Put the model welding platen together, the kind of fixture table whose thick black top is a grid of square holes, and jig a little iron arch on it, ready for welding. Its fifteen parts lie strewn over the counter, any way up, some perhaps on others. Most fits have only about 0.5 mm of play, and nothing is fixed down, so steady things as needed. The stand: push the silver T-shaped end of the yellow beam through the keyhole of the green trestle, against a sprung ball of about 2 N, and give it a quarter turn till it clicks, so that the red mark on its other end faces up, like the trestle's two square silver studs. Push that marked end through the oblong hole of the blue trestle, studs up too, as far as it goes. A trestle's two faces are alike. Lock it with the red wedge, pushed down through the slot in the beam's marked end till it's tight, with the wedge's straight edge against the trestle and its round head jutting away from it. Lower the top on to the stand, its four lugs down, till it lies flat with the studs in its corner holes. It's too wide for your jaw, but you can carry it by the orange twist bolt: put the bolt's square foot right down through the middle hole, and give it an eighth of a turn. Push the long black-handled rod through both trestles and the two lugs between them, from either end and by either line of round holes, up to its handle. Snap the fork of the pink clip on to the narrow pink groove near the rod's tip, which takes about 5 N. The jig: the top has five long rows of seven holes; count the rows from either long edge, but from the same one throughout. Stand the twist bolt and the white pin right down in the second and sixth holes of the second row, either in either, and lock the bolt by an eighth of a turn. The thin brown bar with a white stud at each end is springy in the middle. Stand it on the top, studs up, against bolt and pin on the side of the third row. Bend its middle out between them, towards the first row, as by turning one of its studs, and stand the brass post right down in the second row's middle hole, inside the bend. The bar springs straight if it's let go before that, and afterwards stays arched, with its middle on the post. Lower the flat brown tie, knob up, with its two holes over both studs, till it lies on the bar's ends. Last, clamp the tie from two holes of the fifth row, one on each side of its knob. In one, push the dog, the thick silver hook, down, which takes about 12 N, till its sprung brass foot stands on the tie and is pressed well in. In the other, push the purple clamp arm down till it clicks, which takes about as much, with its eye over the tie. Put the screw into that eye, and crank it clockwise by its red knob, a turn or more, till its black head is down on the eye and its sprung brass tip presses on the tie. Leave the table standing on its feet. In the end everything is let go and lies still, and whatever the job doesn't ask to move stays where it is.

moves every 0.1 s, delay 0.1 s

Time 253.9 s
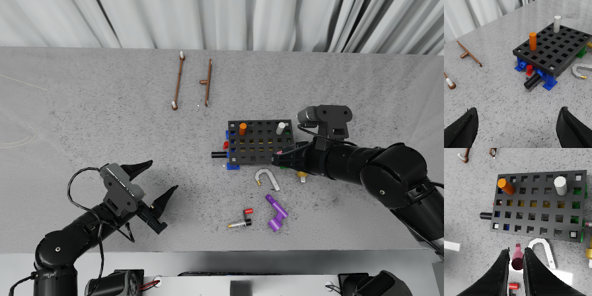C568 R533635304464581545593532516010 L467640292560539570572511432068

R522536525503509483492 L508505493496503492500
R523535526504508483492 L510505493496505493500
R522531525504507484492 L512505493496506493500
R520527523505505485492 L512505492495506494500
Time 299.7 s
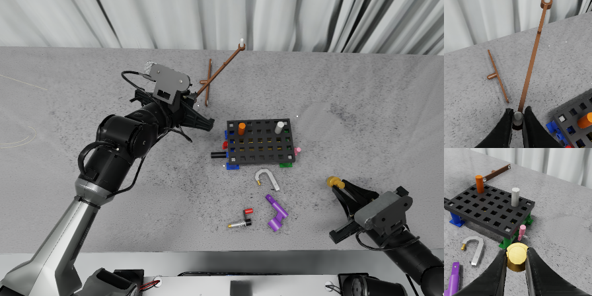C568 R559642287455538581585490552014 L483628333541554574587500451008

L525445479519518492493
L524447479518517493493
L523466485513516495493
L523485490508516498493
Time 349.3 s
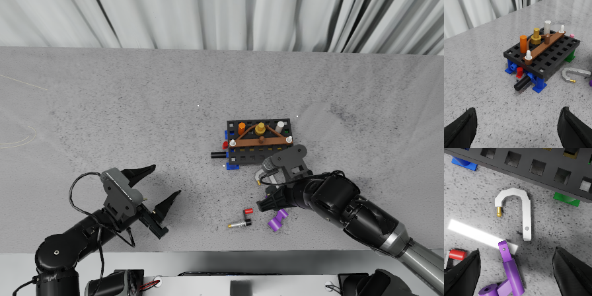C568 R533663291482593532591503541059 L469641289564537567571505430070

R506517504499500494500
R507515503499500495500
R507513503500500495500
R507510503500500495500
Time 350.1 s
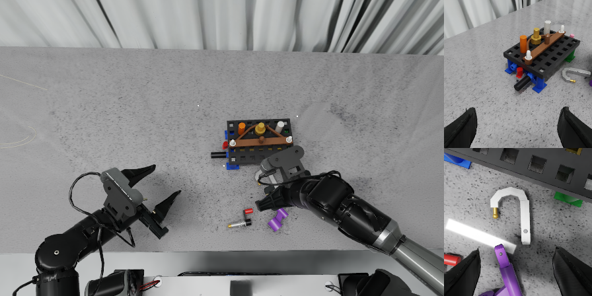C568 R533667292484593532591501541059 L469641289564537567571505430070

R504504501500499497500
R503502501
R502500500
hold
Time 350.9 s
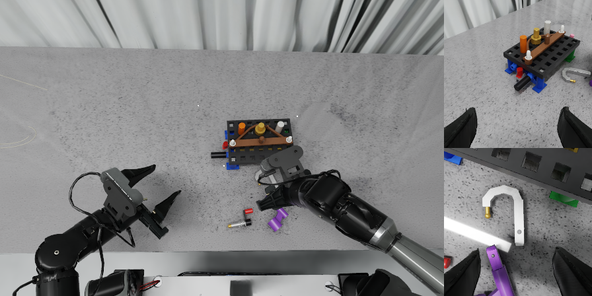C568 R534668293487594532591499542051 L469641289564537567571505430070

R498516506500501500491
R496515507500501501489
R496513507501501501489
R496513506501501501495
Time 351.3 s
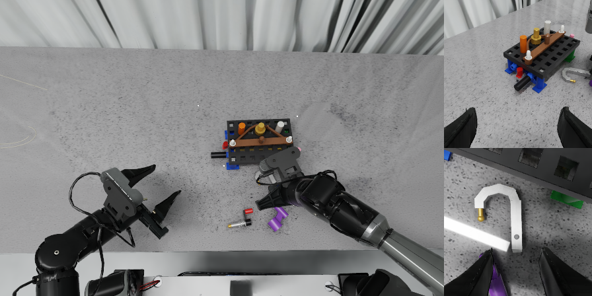C568 R534674294488594531591498542032 L469641289564537567571505430070

R497511505
R497509504
R497508504
R497508504
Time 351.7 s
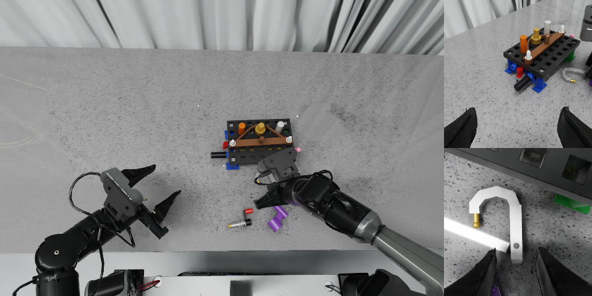C568 R534677295488594532591498542032 L469641289564537567571505430070

R497507504
R498506504
R498505503
R498503502
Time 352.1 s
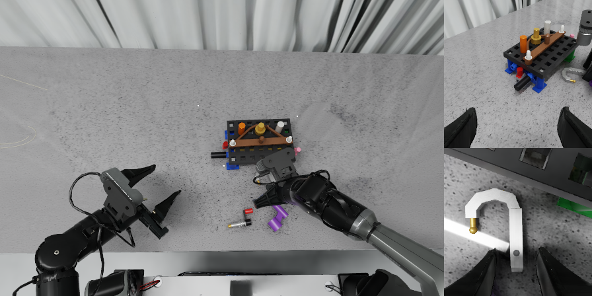C568 R534680296488594532591498542032 L469641289564537567571505430070

R498501502
R498500502
R498500501
R498499501
hold
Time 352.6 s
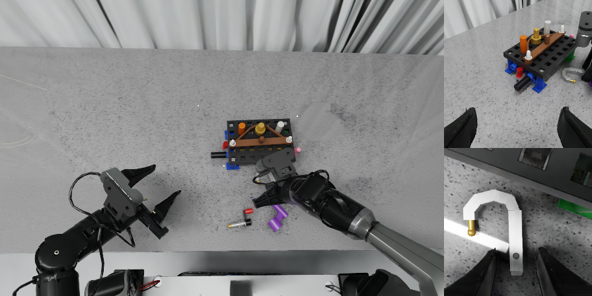C568 R533680296488594532591498541032 L469641289564537567571505430070

hold
hold
R500500500500500500469 L502497500496499495500
R500500500500500500469 L504494500492497490500
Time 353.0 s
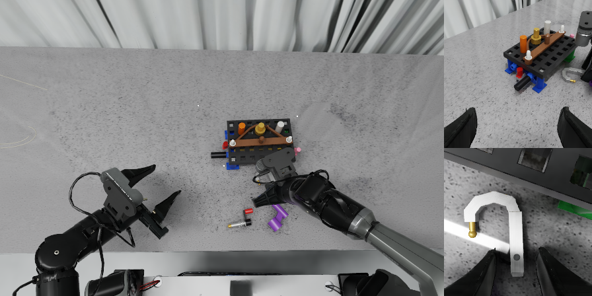C568 R533680296487594532591498541017 L469641289564537568572504430070

R500491495500499500484 L506490500487495485492
R500483491500499500491 L508486499485495483492
R500471486500499500491 L509484499485495483490
R500460484500500501491 L509486498484496483494
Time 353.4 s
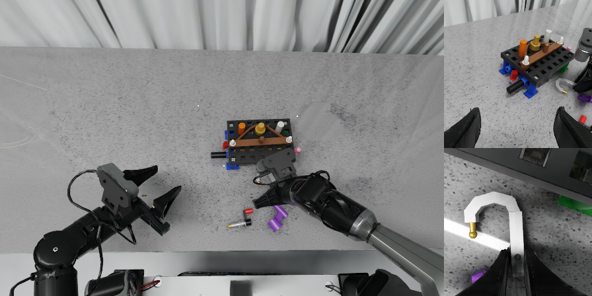C568 R534677294488594531591498541011 L470638290565537566575481437060

R501453485 L508487498485496485492
R502452485500499501491 L507488498486496486494
R502459487 L506490498489497489500
R502465490502495499491 L507490498488497488495
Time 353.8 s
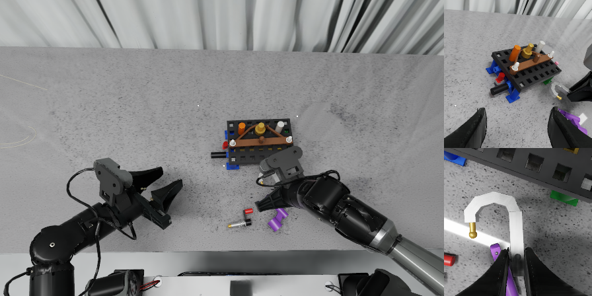C568 R534663291487594533591498541011 L472635290567537565574458447052

R502468492504491498491 L507489498486497487500
R500476498508486496491 L508489498484496486500
R498482503512482494491 L508489497484495485500
R496487507514480493491 L508491497484495485500
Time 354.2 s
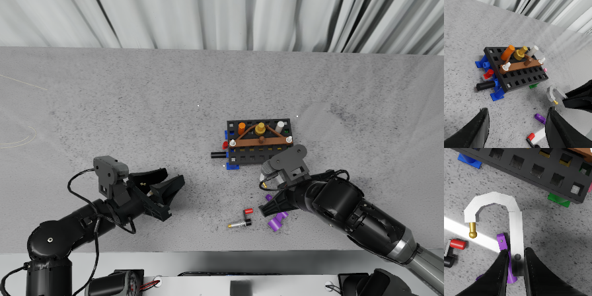C568 R534656290486592536586493551011 L474633290569537562569439460048

R494489509514479493491 L508492498484494485500
R493489510515479493491 L508491498483495485500
R493490509515479493491 L508490499483494485500
R492489509515479493491 L507490499484494486500
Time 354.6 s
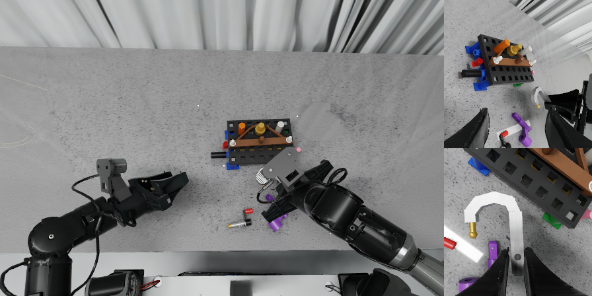C568 R532654292484588545572479566011 L476632289570539560560423480048

R491488508515479493491 L508490498484494486500
R490487508516479493491 L507490499484494486500
R490486507516479493491 L507490499483494486500
R489486507516479493491 L507490500483494486500
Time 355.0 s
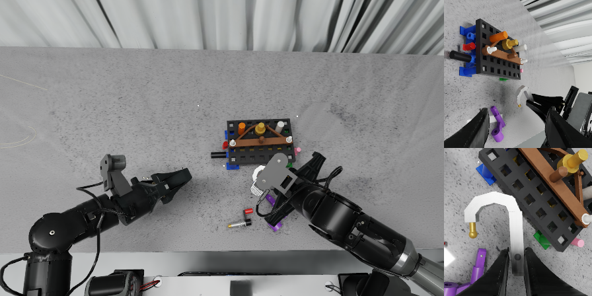C568 R530652294480583553554464576011 L478631289572540557548412501048

R489485506516479493491 L507490499483494486500
R488485505516479493491 L508490499483494486500
R487484504517480493491 L508489498483494486500
R486484504517480492491 L508489498483494486500
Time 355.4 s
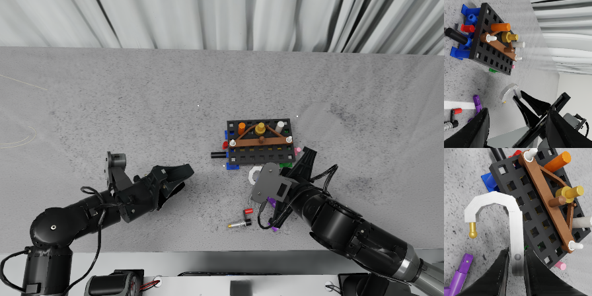C568 R527650296475577559533450580011 L481630289574541553533409524048

R486483503517480492491 L507489499483494486500
R486483502517480492491 L508489498483494486500
R486483501517480493491 L508489498483494487500
R485482500517480493491 L508489498483494487500
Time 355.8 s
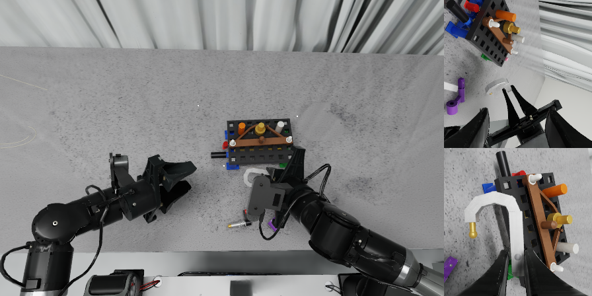C568 R523647296470571564511436576011 L483628288576542550518413546048

R485482500517480493491 L508489499483494487500
R484482498517480492491 L507489499482494487500
R484482497518480492491 L507488499482494487500
R484482496518480492491 L508488499482494487500
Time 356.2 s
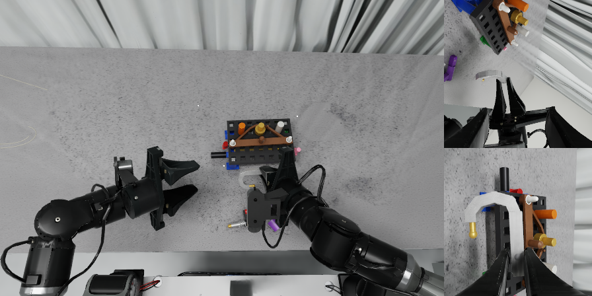C568 R519645295463565566489426566011 L485627288578543546503424565048

R484481496518480492491 L508488498482494487500
R484481494518480493491 L508488497481494488500
R484481493518481493491 L508488498481494488500
R484482492518481493491 L508488498481494488500
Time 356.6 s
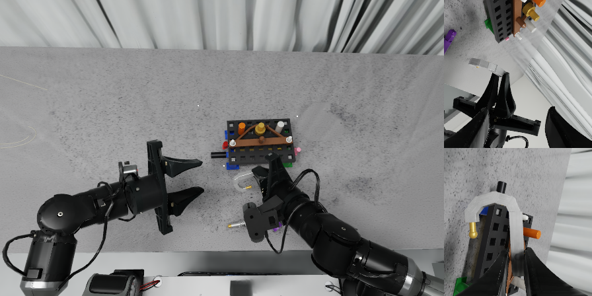C568 R515642294455558567469419550011 L488626288580544541490442581048

R483482491518481493491 L508489498481494488500
R484483491517482493491 L507490498481494488500
R485483490517483493491 L508491498481494488500
R489485492513487496491 L508496498480495489500
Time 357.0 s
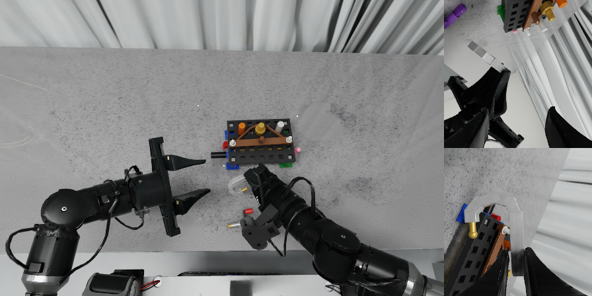C568 R511640291448553567454417530011 L490626287582544537479464591048

R492487494510490498491 L508501499480496489500
R494489497507494499491 L508505499479497490500
R496490498505496500491 L508509498478497490500
R497490498504497501491 L508512495477498490500
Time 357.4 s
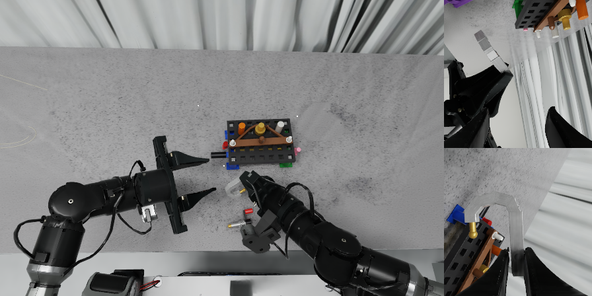C568 R510639290445551566449417522011 L492628288584544531471489595048

R497491498503498501491 L508513494477498490500
R497491499503498501491 L506507494485500493500
R497492499503498501491 L506506493486500493500
R498493500 L506505492486500494500
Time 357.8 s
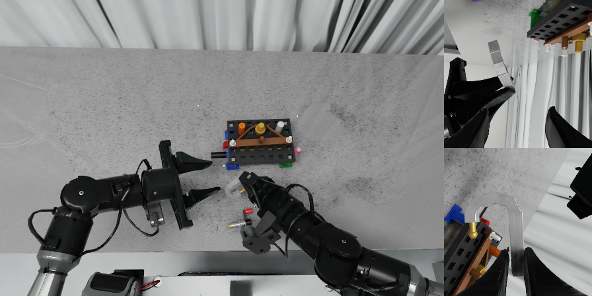C568 R509638290444550566449416519011 L494633288586544526467509594048

R498494500 L507505491485500493500
R499497500 L506504491485500493500
R499498500 L506504491486500494500
L506504491486501494500
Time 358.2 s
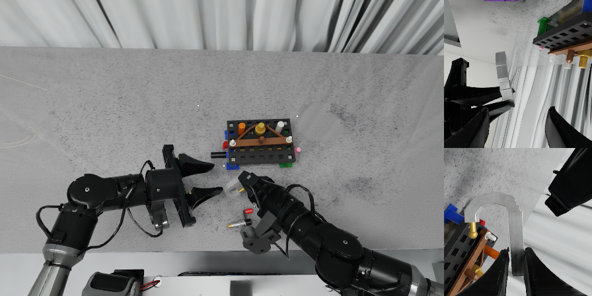C568 R509637290443549566449416518011 L495636288588543522465525591048

L505501491490501495500
L504499491492502495500
L504498490493502496500
L504497490495502496500
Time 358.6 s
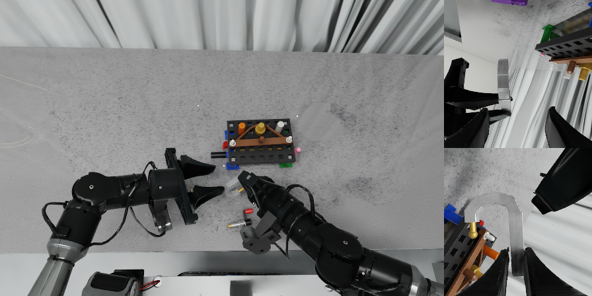C568 R509636290443548566449416517011 L495638288588543520464533587048

L504496489496503497500
L503495489497503497500
L503495490498503497500
L503495490498503497500
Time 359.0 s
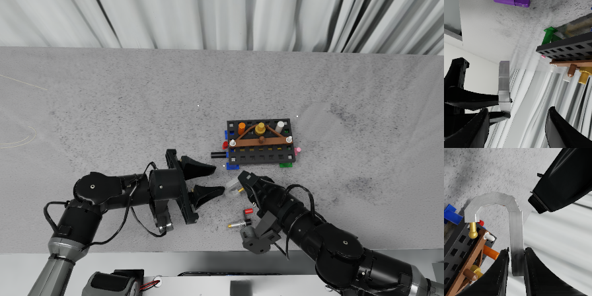C568 R509636290443548566449416518011 L496638288588543519464535587048

L503495490498503497500
L502495491499503498500
L502496492
L501497495
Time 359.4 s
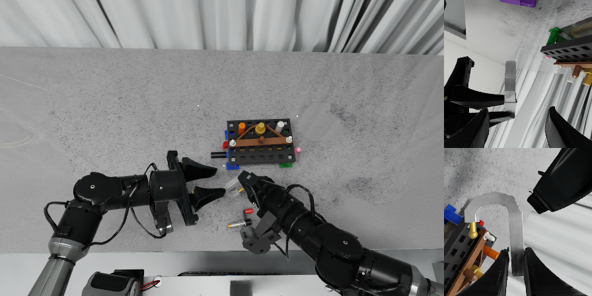C568 R509636290443548566449416518011 L496637286589542516467537587048

L500498497
hold
hold
hold
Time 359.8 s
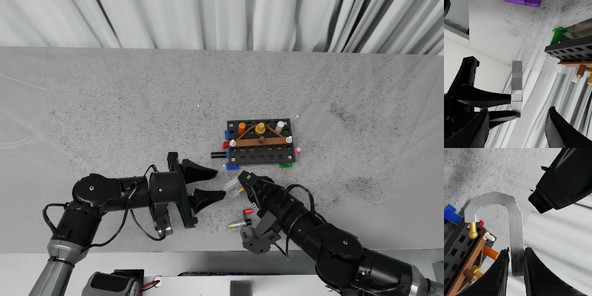C568 R509636290443548566449416518011 L496637285590541516468537587048

hold
L506503502501499499484
L511506502501499498484
L513507503502498499492
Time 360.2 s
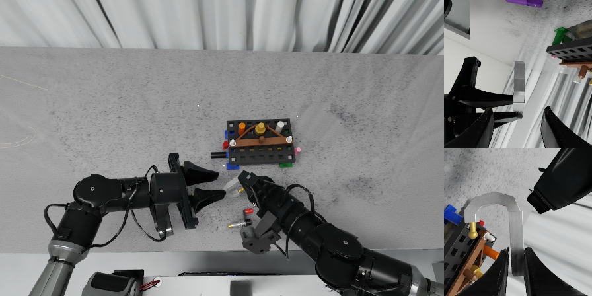C568 R509636290443548566449416518011 L498637284590540515469538587033

L511507506502498500500
L509506507
L508506507
L507506507
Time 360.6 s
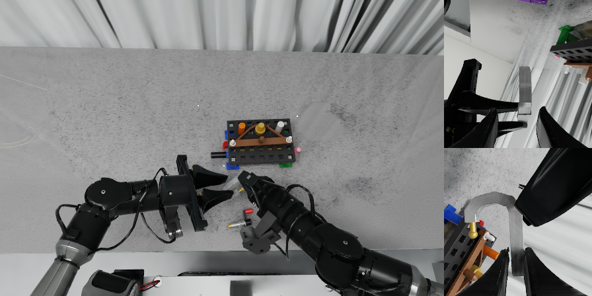C568 R509636290443548566449416518011 L502638284591539516468537587033

L507507506
L507507506
L506506506
L503505505
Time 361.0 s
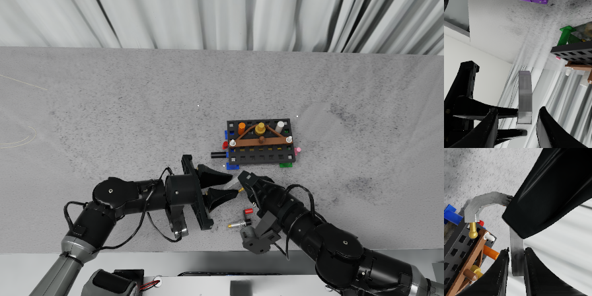C568 R509636290443548566449416518011 L504640285591539517468537587033

L501503504
L500503503501499501468
L500503503501499501468
L500503503501500501482
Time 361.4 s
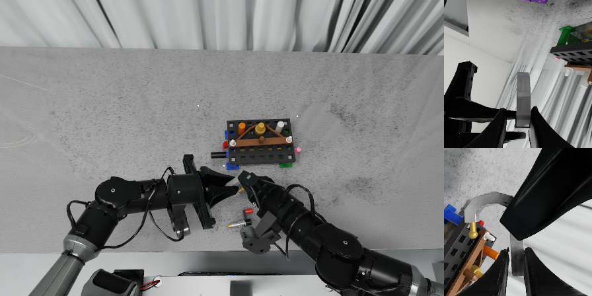C568 R509636290443548566449416518011 L504640286590539518467537587011

L501502500501501501490
L501501500501501501490
L501501500501501501490
hold
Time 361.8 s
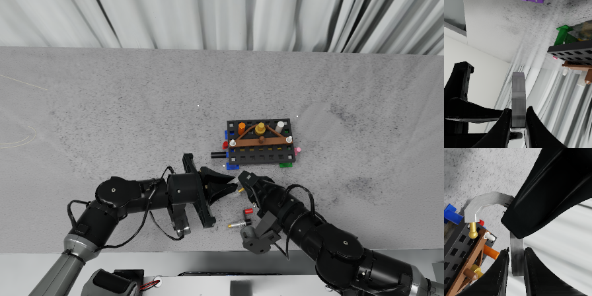C568 R509636290443548566449416518011 L504640286590539518467537587011

hold
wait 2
R500500500500500501514
R500500500500500501514
R499500500500500500510
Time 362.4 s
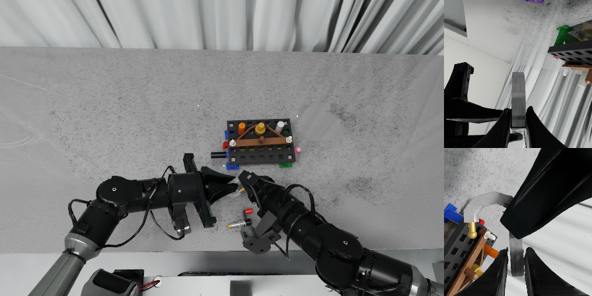C568 R509636290442548566450415518022 L504641286590540517468536588011

L498498501
L499498501
L499498501
R507496494 L499498501
R513491487 L499498501
R521489486498502500505 L499498501
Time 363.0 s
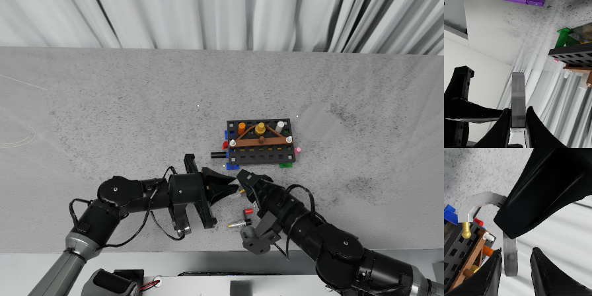C568 R510635289443548567450415518023 L504641286590540517468536588011

R527489487496504501505
R532496496491509501516 L501503497503503503490
R536502504488513501513 L503507492506507508490
R538507509484515503522 L504511489510511512490
